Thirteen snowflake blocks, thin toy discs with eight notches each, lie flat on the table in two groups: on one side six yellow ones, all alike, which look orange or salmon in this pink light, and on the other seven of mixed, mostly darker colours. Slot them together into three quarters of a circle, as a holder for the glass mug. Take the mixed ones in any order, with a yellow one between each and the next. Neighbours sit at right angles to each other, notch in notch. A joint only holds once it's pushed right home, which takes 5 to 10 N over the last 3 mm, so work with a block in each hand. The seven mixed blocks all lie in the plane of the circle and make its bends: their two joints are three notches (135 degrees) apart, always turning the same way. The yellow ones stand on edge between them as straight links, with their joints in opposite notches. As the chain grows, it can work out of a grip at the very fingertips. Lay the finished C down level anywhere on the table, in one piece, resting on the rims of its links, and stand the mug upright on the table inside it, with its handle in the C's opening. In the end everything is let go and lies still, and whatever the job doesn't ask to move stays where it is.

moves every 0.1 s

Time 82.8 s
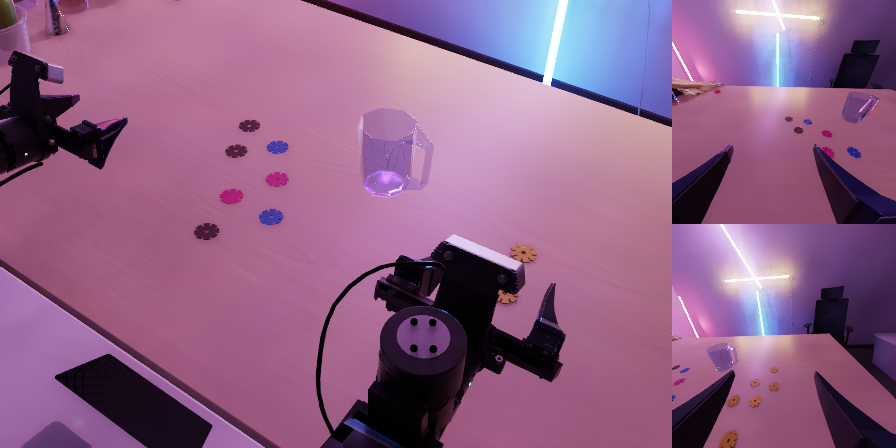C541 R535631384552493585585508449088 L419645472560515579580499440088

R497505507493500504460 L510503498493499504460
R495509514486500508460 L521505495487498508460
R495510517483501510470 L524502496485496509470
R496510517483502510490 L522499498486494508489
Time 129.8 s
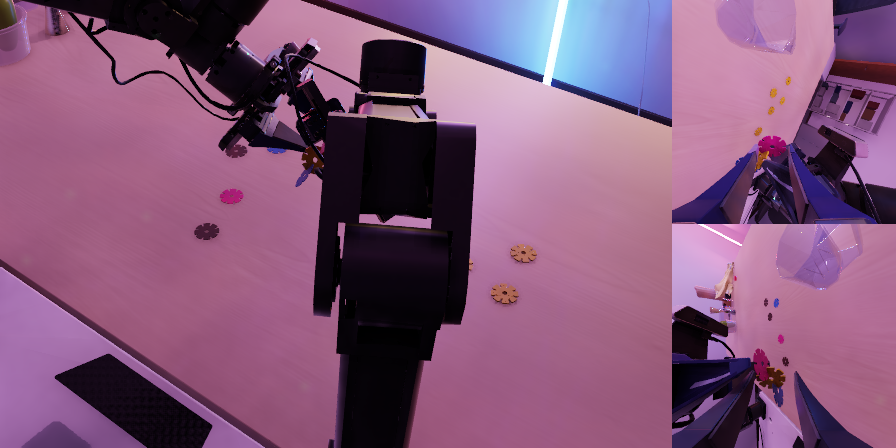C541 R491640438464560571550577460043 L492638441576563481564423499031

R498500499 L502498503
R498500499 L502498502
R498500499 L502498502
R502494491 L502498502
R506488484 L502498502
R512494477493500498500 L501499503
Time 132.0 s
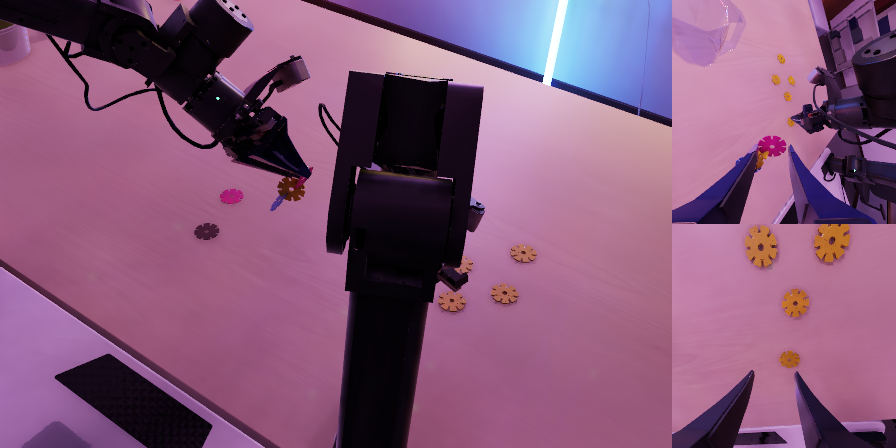C541 R513667409498600507563506423045 L485645434572566480537439430031

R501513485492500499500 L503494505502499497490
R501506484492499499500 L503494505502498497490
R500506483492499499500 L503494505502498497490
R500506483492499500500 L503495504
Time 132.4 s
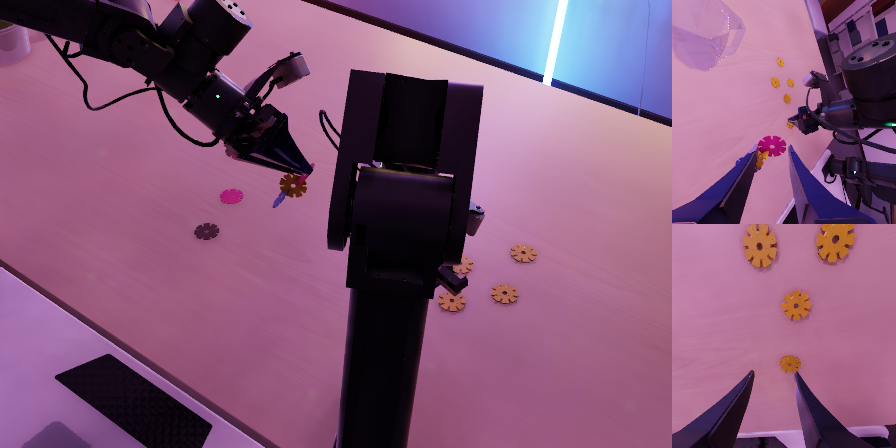C541 R513668409498600506563506423045 L486644435574565482536439429031

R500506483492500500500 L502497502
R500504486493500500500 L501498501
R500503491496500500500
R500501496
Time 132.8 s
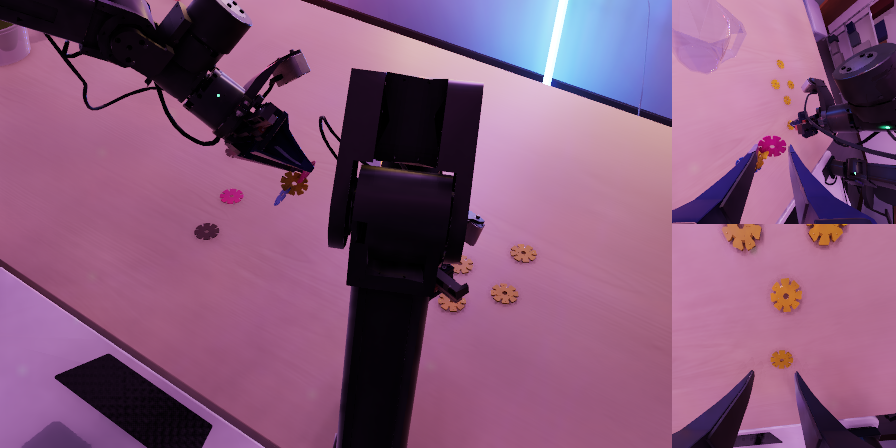C541 R513669406498600501564501423045 L486643435574565483536440429031

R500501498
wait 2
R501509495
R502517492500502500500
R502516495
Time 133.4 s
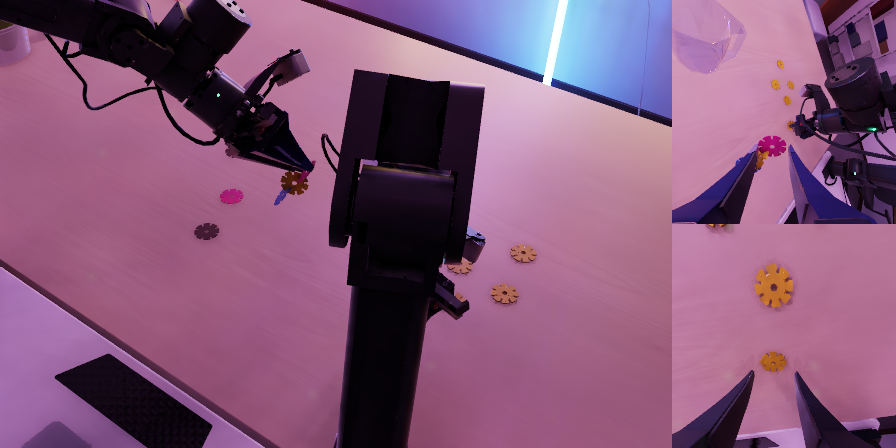C541 R513673403498600498563500422045 L486643435574565483536440429031

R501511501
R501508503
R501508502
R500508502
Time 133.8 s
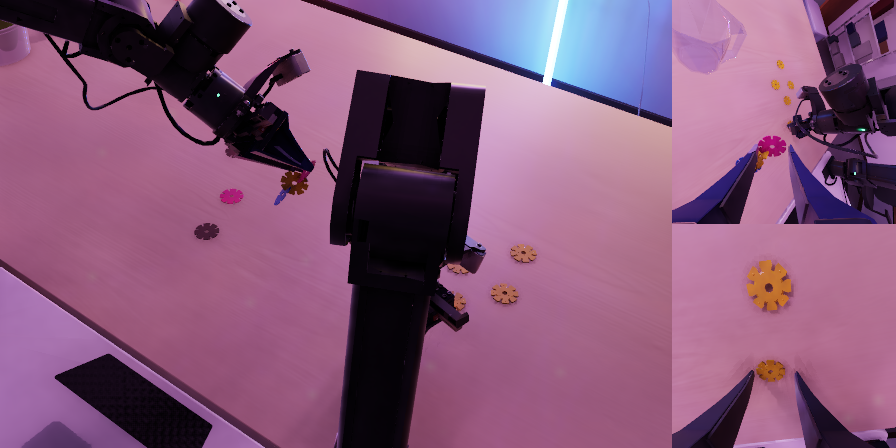C541 R513676403498600500562501422045 L486643435574565483536440429031

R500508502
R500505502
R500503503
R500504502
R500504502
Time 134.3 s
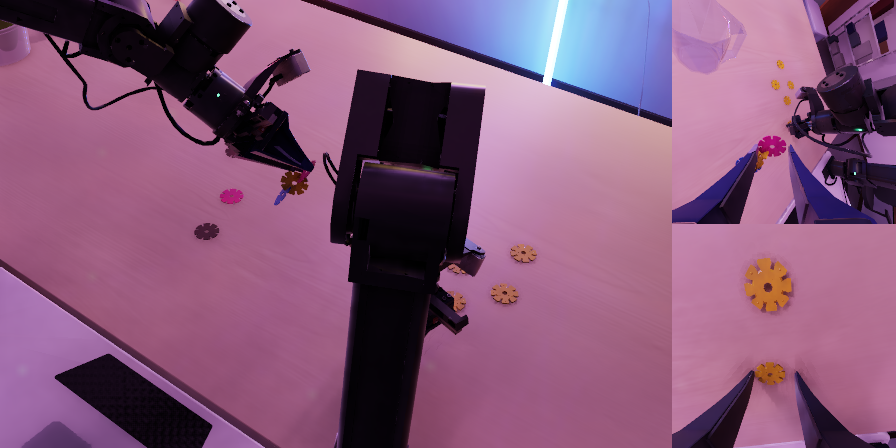C541 R513677403498600500562501422045 L486643435574565483536440429031

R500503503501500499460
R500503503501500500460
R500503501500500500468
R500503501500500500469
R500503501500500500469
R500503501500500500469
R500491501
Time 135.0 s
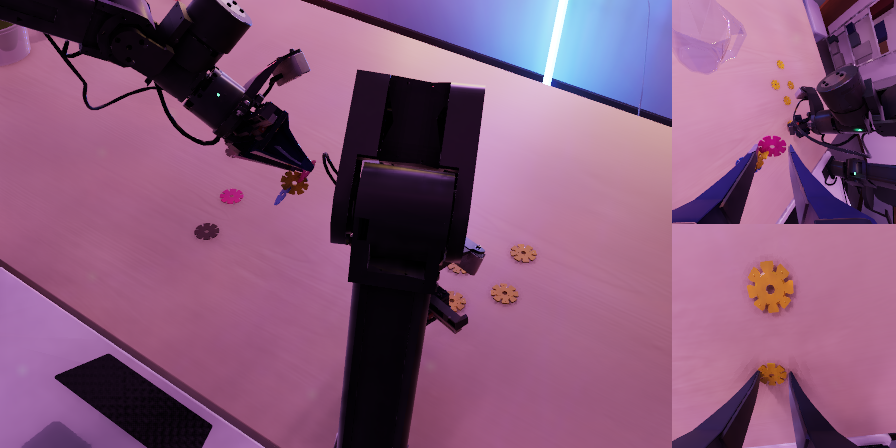C541 R513677403498600500562501422031 L486643435574565483536440429031

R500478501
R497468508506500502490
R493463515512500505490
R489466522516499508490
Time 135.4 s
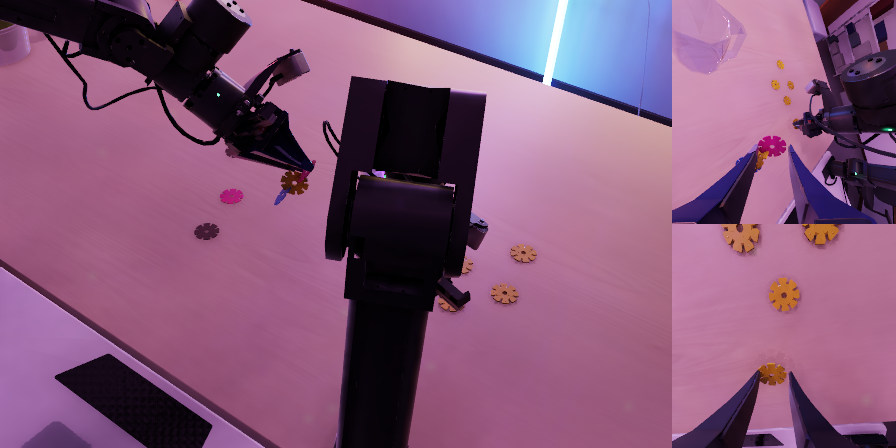C541 R513667406496600508562509422031 L486643435574565483536440429031

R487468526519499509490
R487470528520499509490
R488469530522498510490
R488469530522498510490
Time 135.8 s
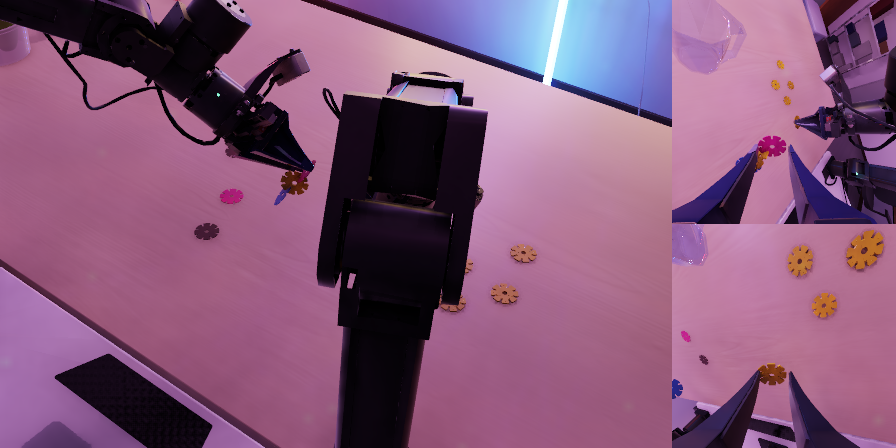C541 R509657415485594531561534428031 L486643435574565483536440429031

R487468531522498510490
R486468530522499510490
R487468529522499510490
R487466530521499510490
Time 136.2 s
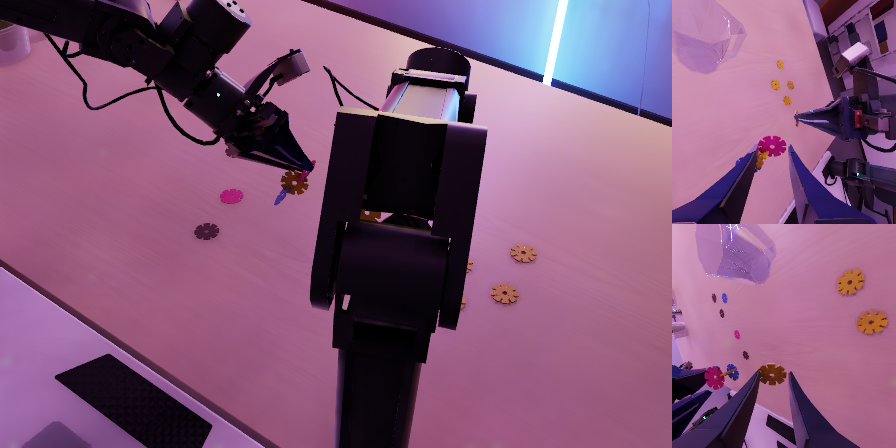C541 R504648425475581553557556440031 L486643435574565483536440429031

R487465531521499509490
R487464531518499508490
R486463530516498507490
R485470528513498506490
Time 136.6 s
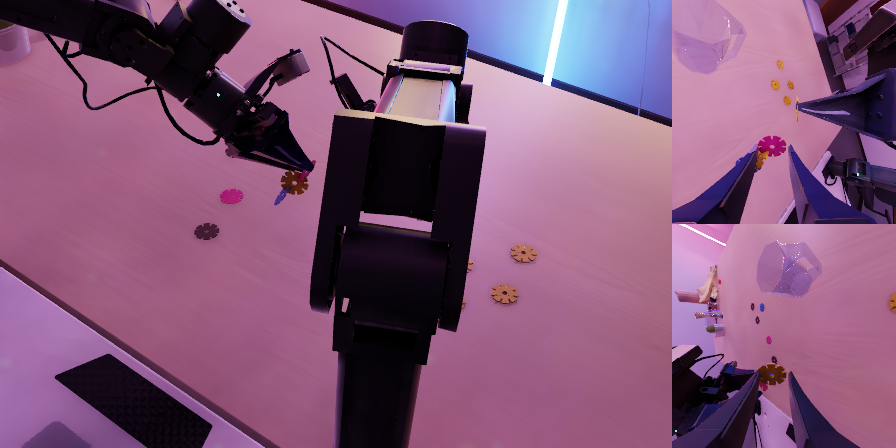C541 R500638435468568566552571452031 L486643435574565483536440429031

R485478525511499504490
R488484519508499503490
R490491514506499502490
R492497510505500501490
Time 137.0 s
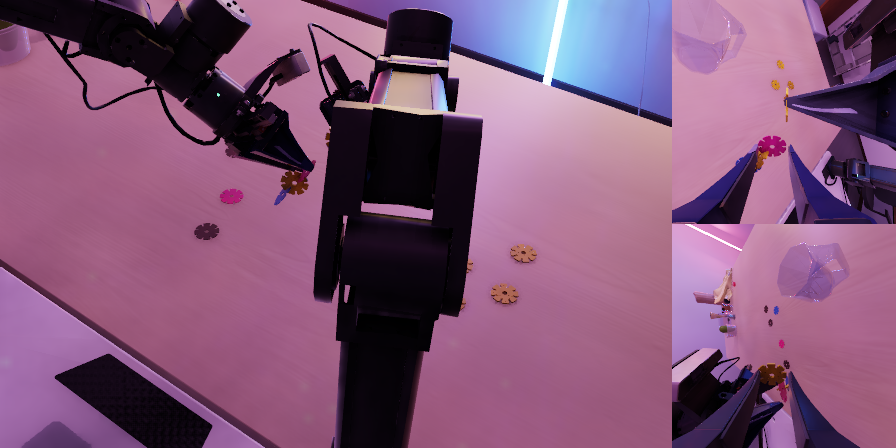C541 R497635440466562570550575457031 L486643435574565483536440429031

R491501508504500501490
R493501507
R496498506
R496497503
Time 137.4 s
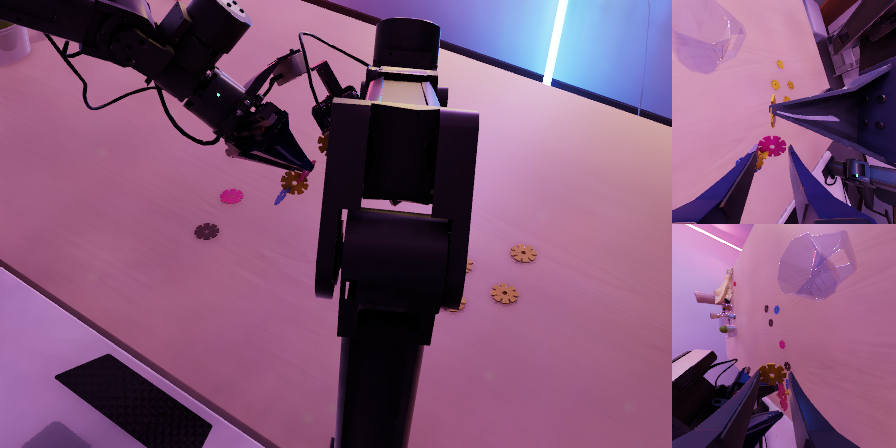C541 R495638442466562571549576458031 L486643435574565483536440429031

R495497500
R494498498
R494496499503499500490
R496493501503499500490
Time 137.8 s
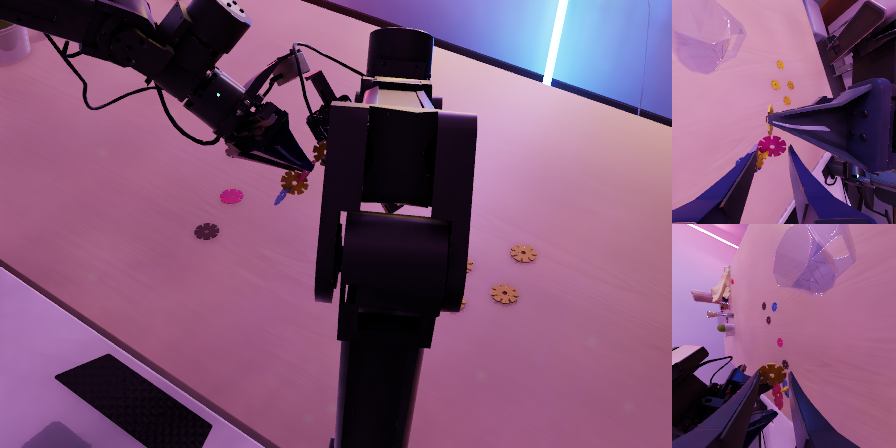C541 R493640440466562570550576457031 L486643435574565483536440429031

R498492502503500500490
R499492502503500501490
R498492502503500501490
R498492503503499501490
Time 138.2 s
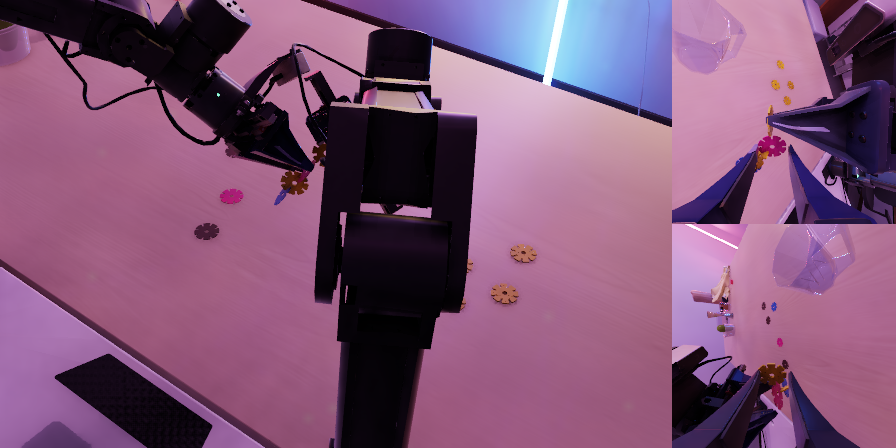C541 R493640440466562570549576457031 L486643435574565483536440429031

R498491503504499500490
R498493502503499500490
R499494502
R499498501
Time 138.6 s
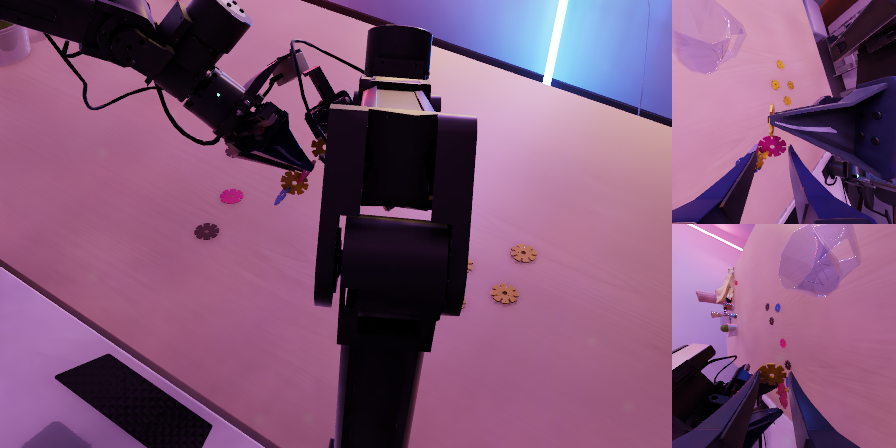C541 R493638441466561572549577459031 L486643435574565483536440429031

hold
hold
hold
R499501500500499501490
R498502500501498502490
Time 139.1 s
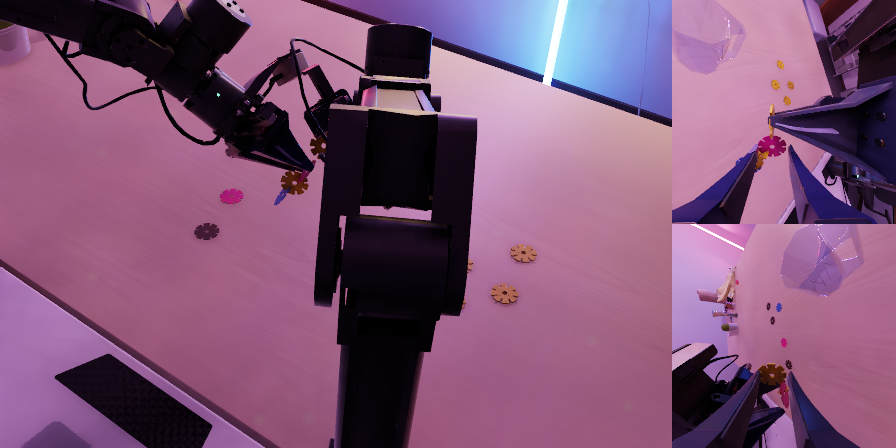C541 R492638441464560572549577460031 L486643435574565483536440429031

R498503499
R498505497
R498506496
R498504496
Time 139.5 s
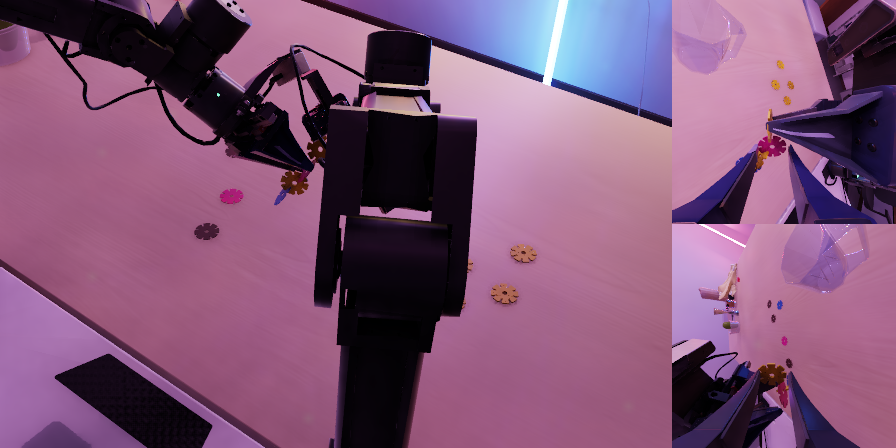C541 R492639440463559572549578461031 L486643435574565483536440429031

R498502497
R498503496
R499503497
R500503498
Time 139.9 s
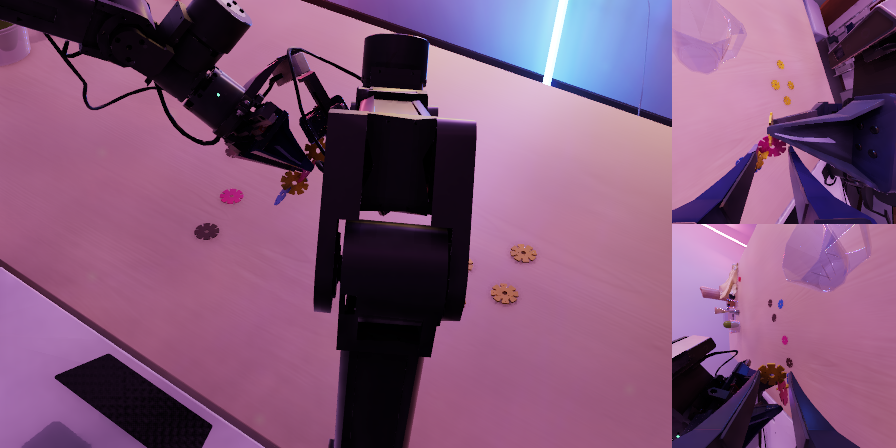C541 R491639440463558572549578462031 L486643435574565483536439429031

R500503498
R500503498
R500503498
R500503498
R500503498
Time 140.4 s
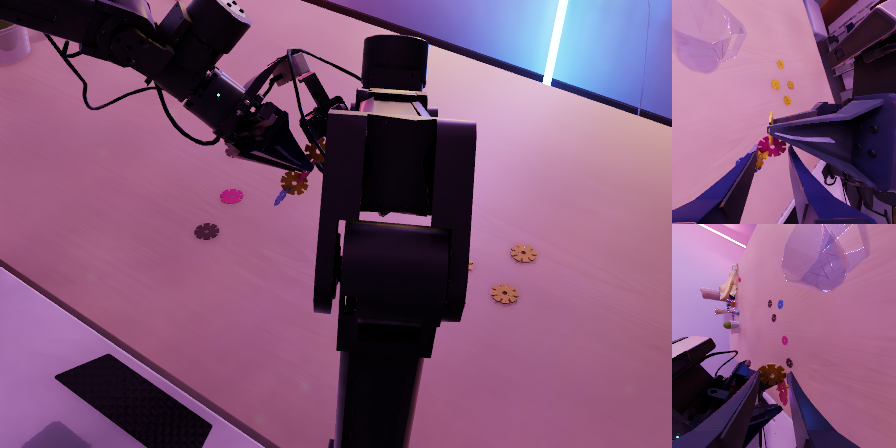C541 R491639440463558572549578462031 L486643435574565483536440429031

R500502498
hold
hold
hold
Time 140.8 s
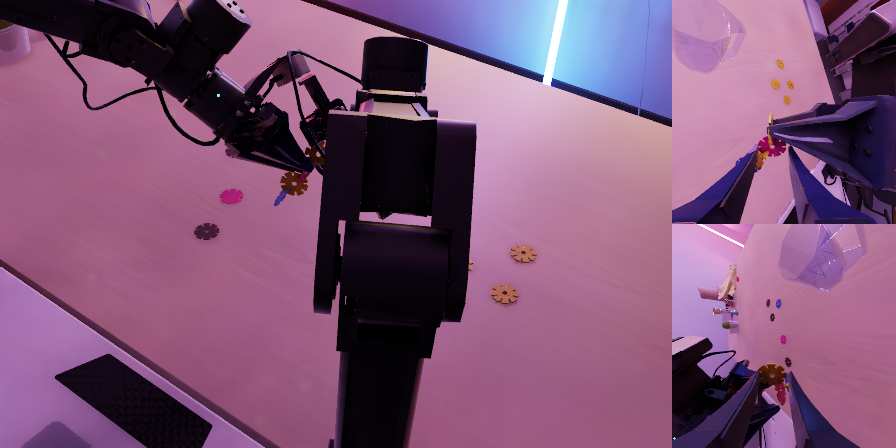C541 R491640439463559572549578461031 L486643435574565483536440429031

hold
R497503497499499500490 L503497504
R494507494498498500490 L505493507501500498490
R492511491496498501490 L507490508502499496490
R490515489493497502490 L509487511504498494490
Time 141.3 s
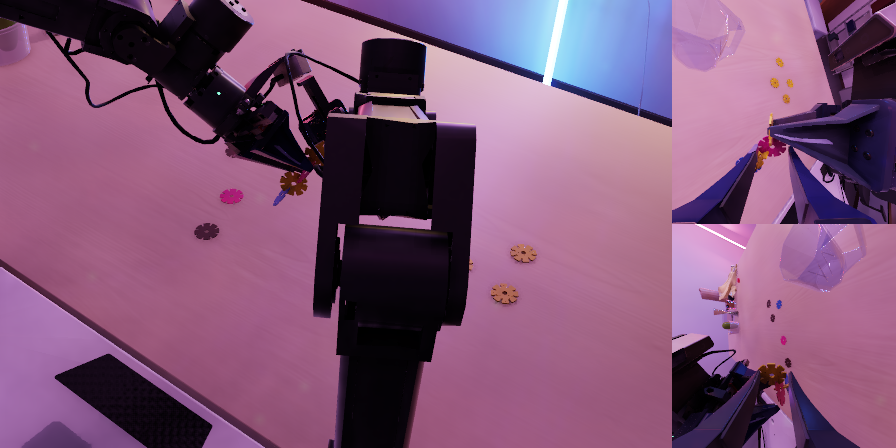C541 R491639439464559573549578461031 L486643435573565481536439430031

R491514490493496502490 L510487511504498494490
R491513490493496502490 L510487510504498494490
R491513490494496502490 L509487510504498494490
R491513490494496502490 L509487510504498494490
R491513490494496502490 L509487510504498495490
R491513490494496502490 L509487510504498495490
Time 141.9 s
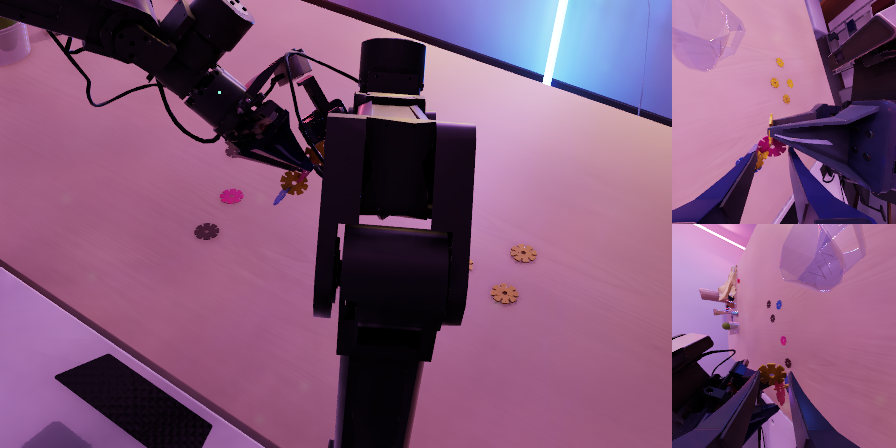C541 R491639439464559573549578461031 L486643435573565481536439430031

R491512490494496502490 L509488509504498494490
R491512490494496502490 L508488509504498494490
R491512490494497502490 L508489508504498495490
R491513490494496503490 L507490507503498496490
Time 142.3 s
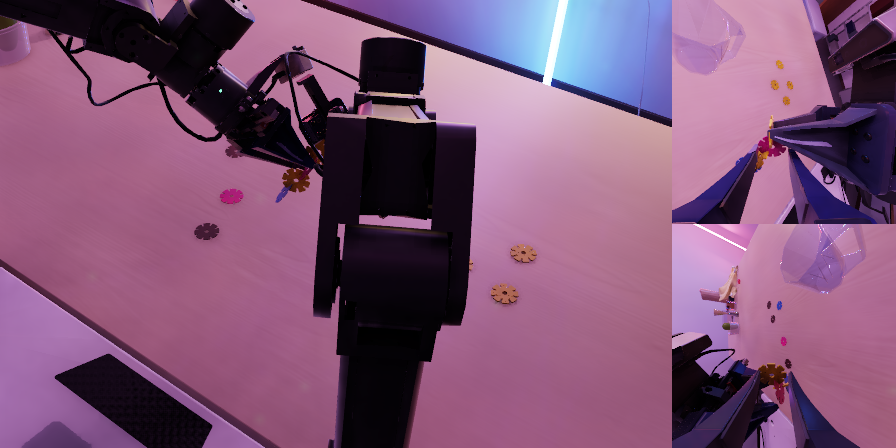C541 R491639439465558573550578462031 L487643436574565482536439429031

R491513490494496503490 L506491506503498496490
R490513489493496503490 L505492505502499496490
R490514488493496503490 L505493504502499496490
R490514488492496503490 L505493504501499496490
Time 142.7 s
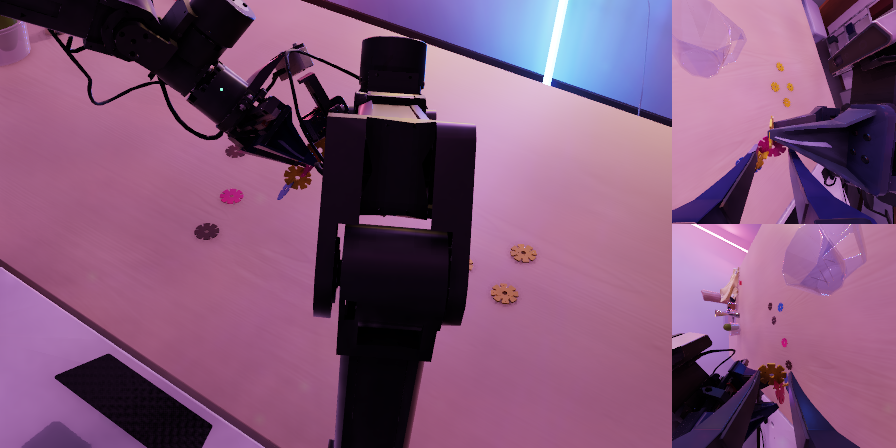C541 R492639440465558574550578462031 L487642436574564483536440429031

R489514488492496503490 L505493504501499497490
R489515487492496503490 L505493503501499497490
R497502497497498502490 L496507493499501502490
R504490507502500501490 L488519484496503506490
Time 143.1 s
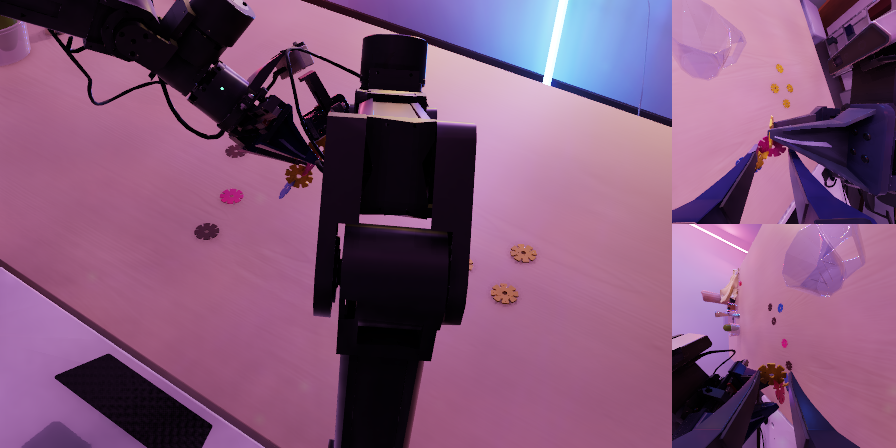C541 R492638440466558574550578462031 L488642437575564484535440428031

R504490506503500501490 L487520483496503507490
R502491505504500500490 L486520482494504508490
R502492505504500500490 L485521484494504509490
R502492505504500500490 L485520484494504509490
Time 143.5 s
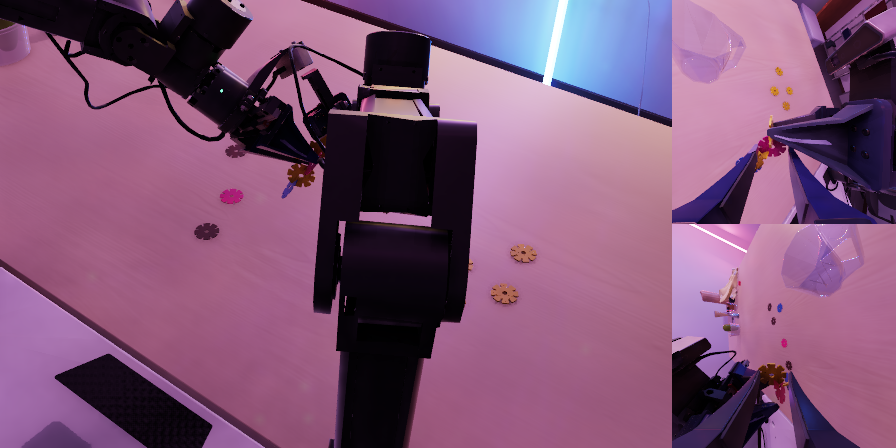C541 R492638440465558573549578461031 L488642437577562485535440428031

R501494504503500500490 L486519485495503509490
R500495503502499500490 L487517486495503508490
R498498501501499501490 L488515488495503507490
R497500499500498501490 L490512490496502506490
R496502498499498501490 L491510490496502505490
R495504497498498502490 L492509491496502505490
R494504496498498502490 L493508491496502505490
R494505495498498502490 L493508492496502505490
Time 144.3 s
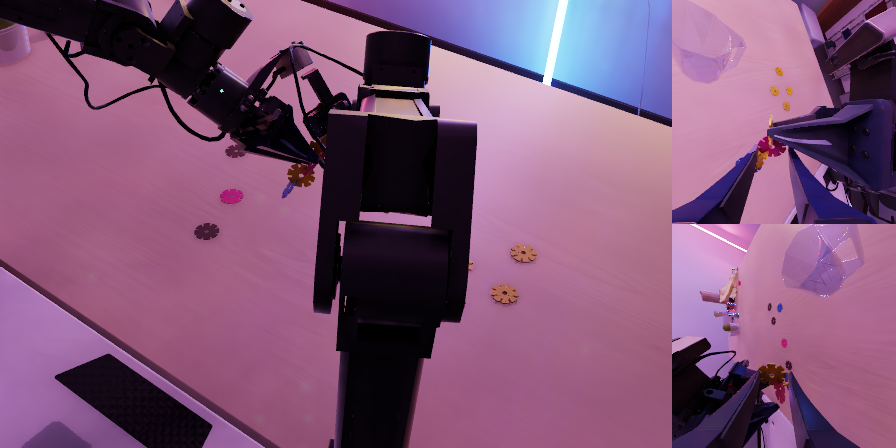C541 R492638440465558573550578461031 L488642437577563485535440428031

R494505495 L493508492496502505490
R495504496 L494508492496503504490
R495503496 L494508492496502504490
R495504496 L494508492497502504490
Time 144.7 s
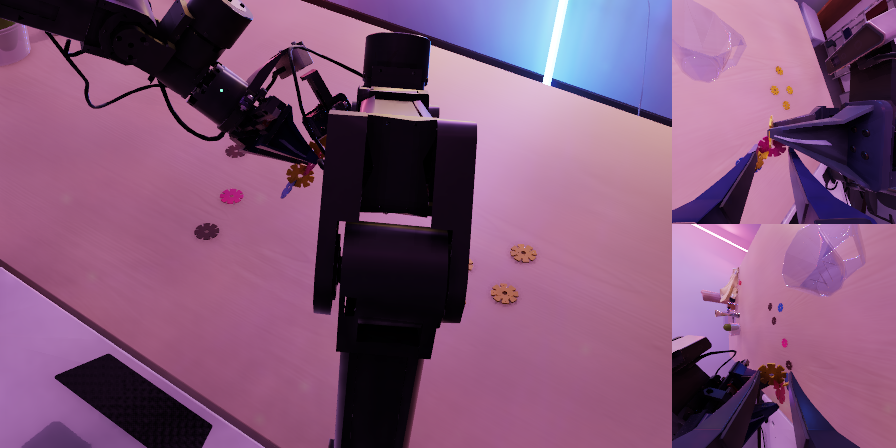C541 R492638440465558573549578462031 L488642437576563484535440428031

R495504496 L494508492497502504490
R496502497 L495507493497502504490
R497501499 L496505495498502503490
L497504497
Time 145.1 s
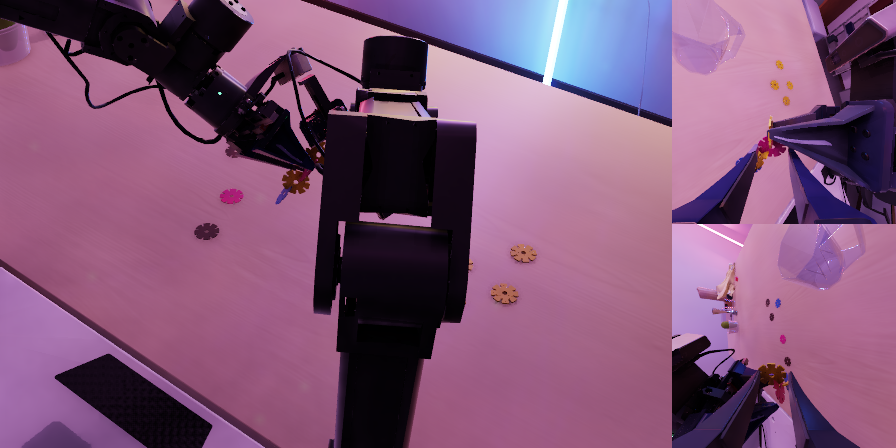C541 R491640439463560571549578460031 L487643435574565482536439429031

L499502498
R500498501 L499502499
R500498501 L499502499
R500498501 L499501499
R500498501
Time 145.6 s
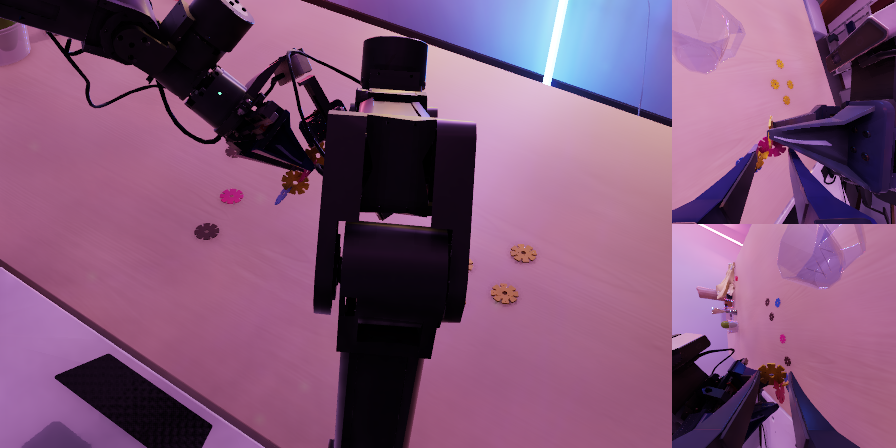C541 R491640439463560571549578460031 L487643435574565482536439429031

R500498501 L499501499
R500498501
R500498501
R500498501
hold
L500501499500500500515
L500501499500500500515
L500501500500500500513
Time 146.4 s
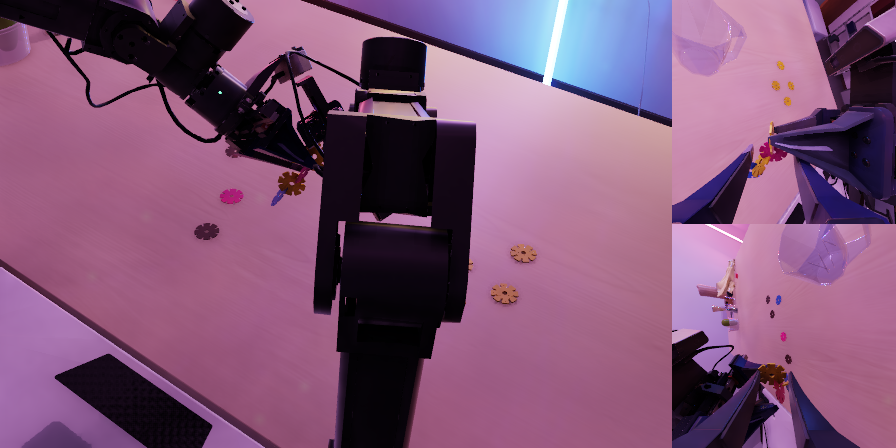C541 R490640438461560570549578461031 L487643436574565483536440428043

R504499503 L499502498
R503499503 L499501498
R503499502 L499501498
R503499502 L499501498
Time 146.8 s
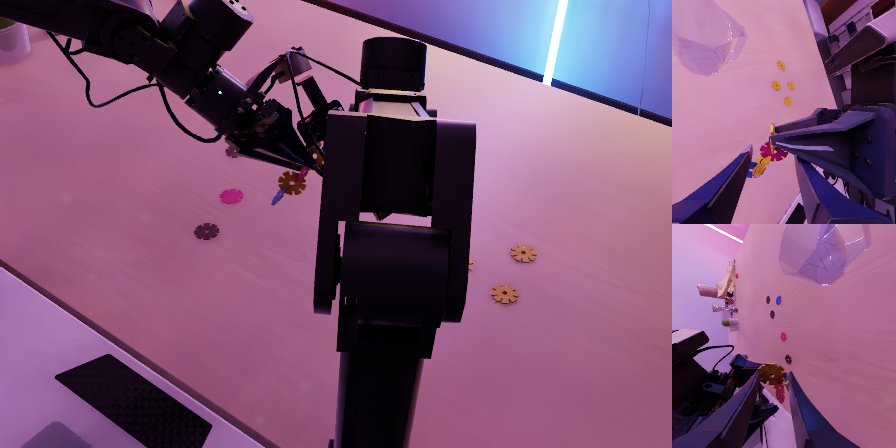C541 R490640438462560571549578461031 L487643436574565483536440428044

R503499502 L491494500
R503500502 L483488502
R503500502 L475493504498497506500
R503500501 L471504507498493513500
